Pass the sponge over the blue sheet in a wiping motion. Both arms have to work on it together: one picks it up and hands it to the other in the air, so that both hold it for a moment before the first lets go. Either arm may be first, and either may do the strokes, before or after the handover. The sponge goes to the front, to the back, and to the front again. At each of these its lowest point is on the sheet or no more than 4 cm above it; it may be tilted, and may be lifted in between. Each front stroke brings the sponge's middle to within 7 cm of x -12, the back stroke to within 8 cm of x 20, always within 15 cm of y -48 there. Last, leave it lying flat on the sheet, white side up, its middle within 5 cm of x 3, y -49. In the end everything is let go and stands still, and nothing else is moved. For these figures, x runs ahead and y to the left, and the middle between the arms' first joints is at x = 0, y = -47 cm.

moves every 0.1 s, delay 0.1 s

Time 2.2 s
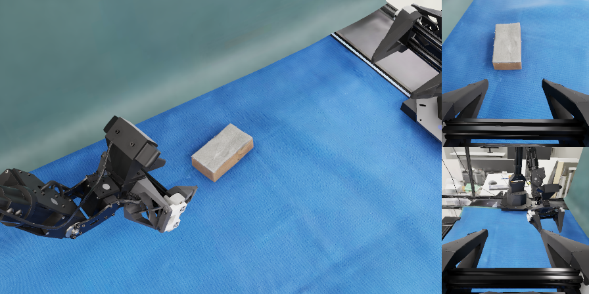C551 R556613367416504446446497584069 L484664365560549563572500431069

L502503515
L503500513
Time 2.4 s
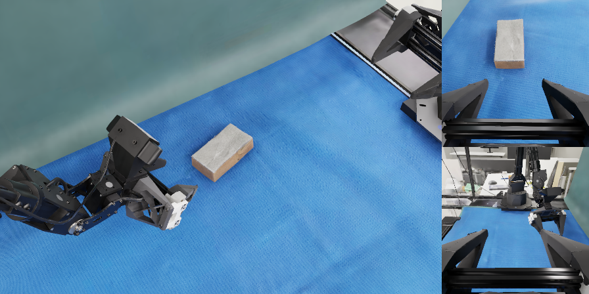C551 R556613367416504446446497584069 L484667367560550562572499431069

L503499511
L503497511
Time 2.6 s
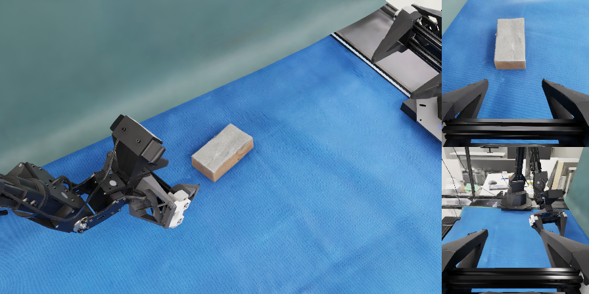C551 R556613367416504446446497584069 L485668368560551562573498431069

L503497511
L504497511
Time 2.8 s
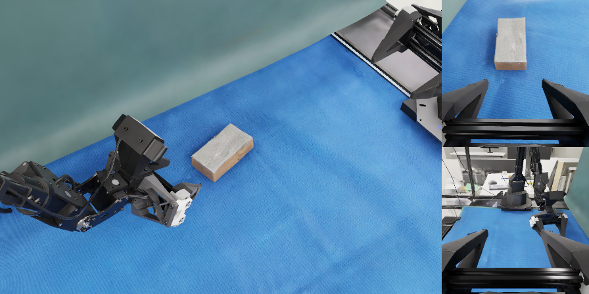C551 R556613367416504446446497584069 L485669369560551562573498432069

L503497510
L502494508
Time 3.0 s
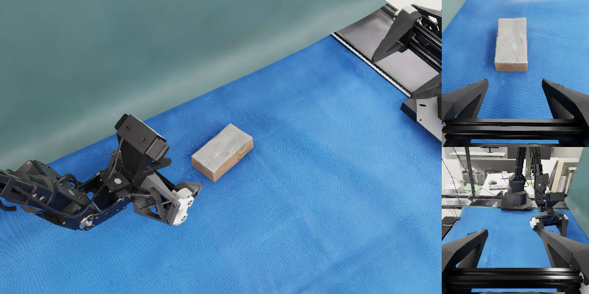C551 R556613367416504446446497584069 L486670370560551562573497432069

L501493506
L501492505
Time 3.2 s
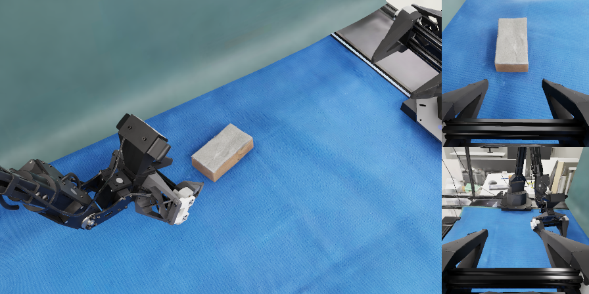C551 R556613367416504446446497584069 L486671371560551562573497432069

L501492504
L501492504
L501492504
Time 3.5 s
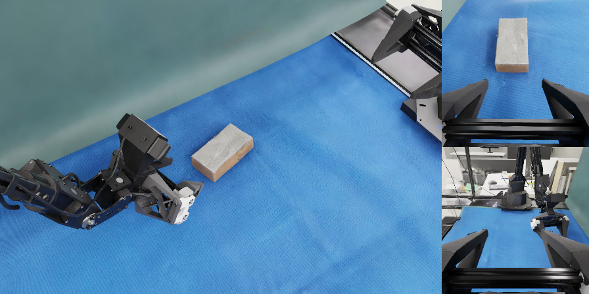C551 R556613367416504446446497584069 L486671371560551562573498432069

L501492503
L500493503
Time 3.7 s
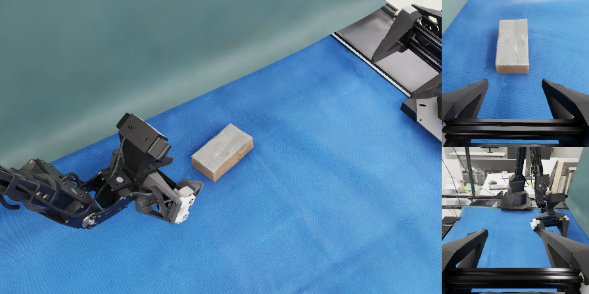C551 R556613367416504446446497584069 L486670371560550562573498432069

L500494503
L500495502
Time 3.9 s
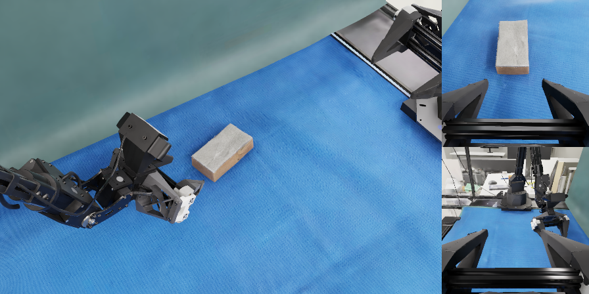C551 R556613367416504446446497584069 L486670372560550563573498432069

L499496501
L499498501
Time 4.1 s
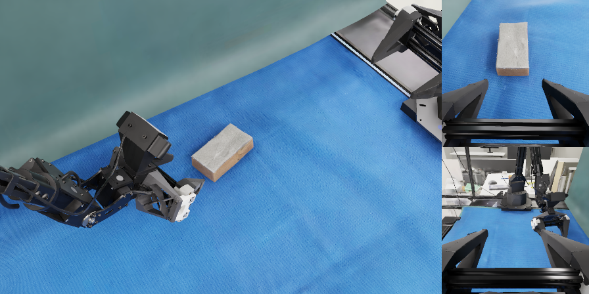C551 R556613367416504446446497584069 L486669372560549563573499432069

hold
hold
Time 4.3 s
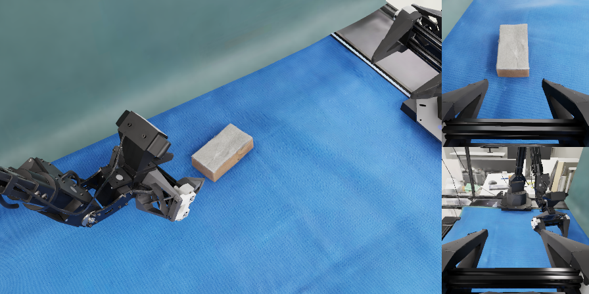C551 R556613367416504446446497584069 L486669372560549563573499432069

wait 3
L503506506499500501500
L507513513
L511519517
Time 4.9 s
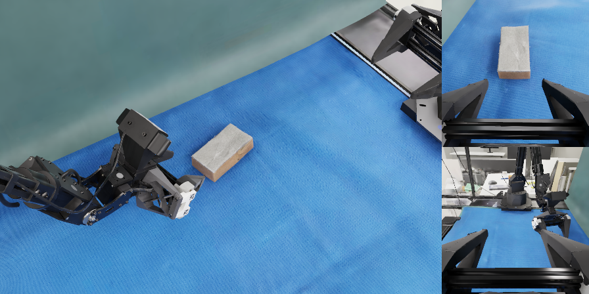C551 R556613367416504446446497584069 L487669373560548564573499432069

L512522517
L512518514
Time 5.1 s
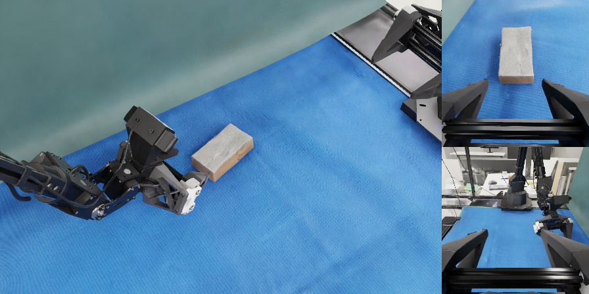C551 R556613367416504446446497584069 L489671377560549564573499432069

L512514510
L511513508
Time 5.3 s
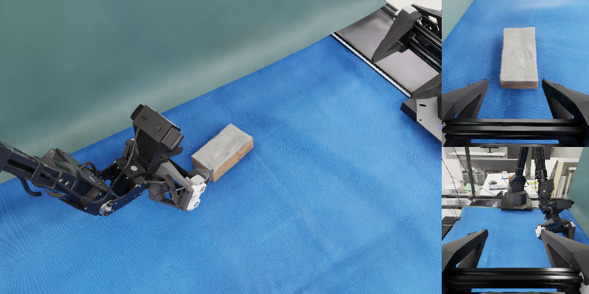C551 R556613367416504446446497584069 L490673380559549564574499432069

L511513506
L512513506
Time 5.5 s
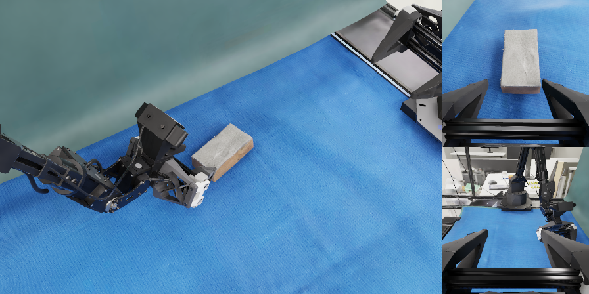C551 R556613367416505446446497584069 L491675382559549564574499433069

L512512506
L510511503
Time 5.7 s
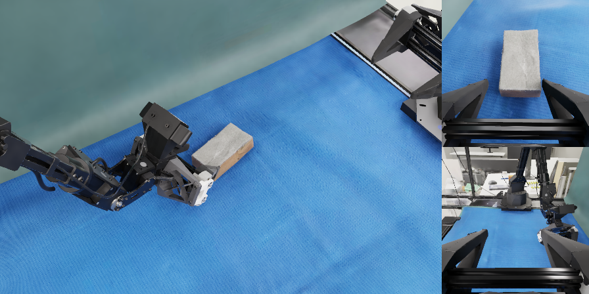C551 R556613367416505446446497584069 L493676383559549564574499433069

L509510502
L508509502
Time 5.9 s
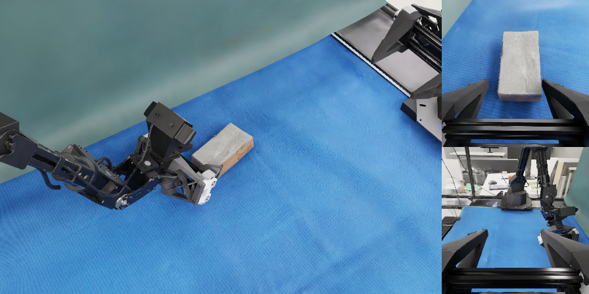C551 R556613367416505446446497584069 L494677384559549564574499432069

L509510502
L508509501
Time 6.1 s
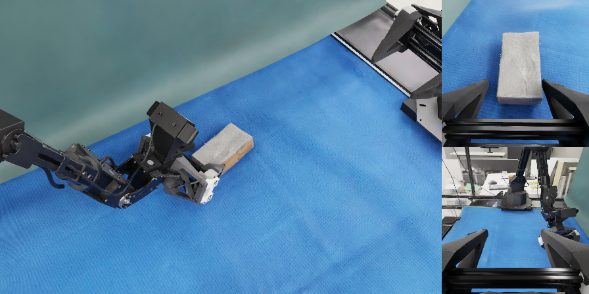C551 R556613367416505446446497584069 L495678385559549564574499433069

L508509501
L508509501
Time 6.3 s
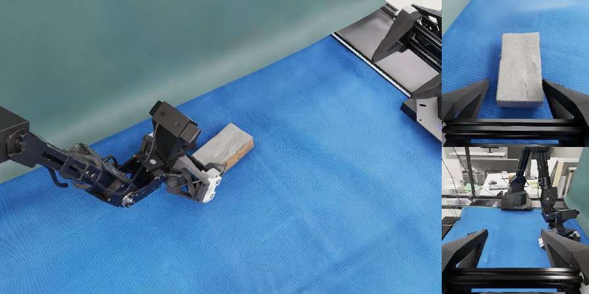C551 R556613367416505446446497584069 L496678386559549564574499433069

L508509501
L506507499
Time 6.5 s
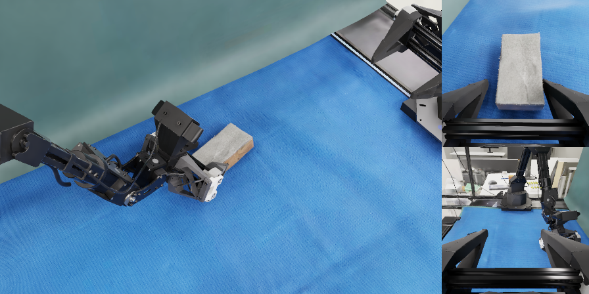C551 R556613367416505446446497584069 L496679387559549564574499433069

L504506497
L504505497
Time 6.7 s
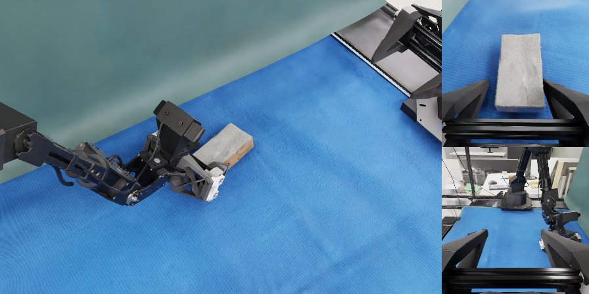C551 R556613367416505446446497584069 L497679387559549564574499433069

L504505497
L503506497
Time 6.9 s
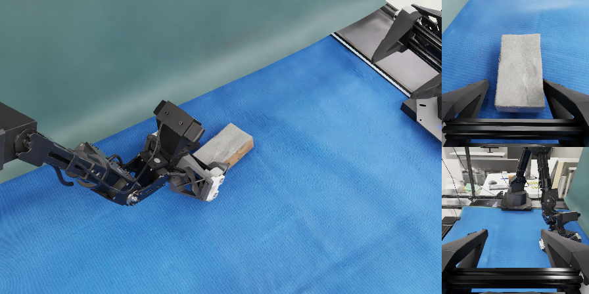C551 R556613367416505446446497584069 L497680387559549564574499432069

L503503497
L502502498
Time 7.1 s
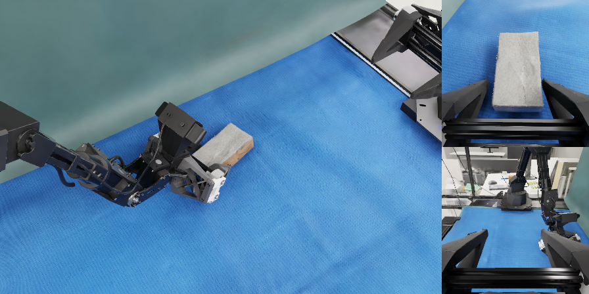C551 R556613367416505446446497584069 L497680387559550563573499432069

hold
hold
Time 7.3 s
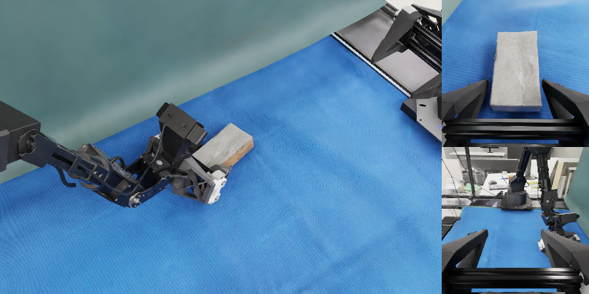C551 R556613367416505446446497584069 L498681386559550563573499432069

hold
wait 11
R498503499501500499500 L500499501500501500465
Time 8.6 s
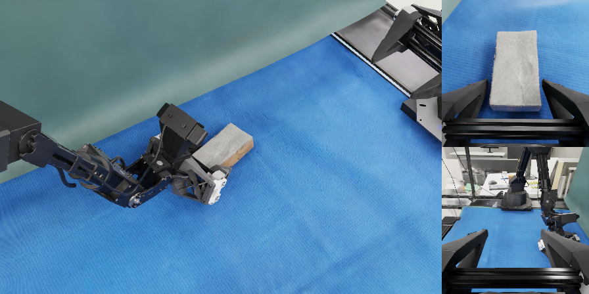C551 R556613367416505446446497584069 L498681386559550563573499432069

R496506497501500498500 L500500501500501500465
R492511495502500496500 L501490498500500500479
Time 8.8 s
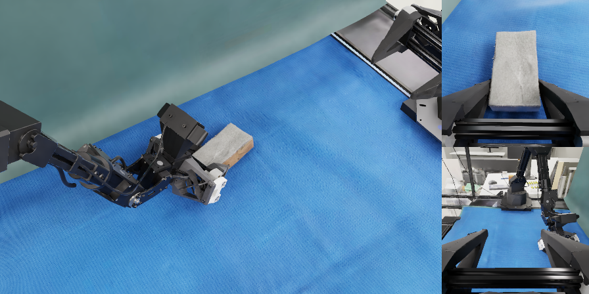C551 R556614367416505446446497584069 L498681386560550563573499431051

R489514494503500495500 L501482497499500499489
R486517492503500493500 L506472488500502499489
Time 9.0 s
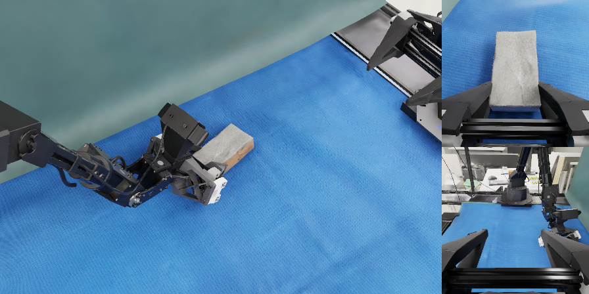C551 R555617366416509446446497584069 L498680386560551562573499431046

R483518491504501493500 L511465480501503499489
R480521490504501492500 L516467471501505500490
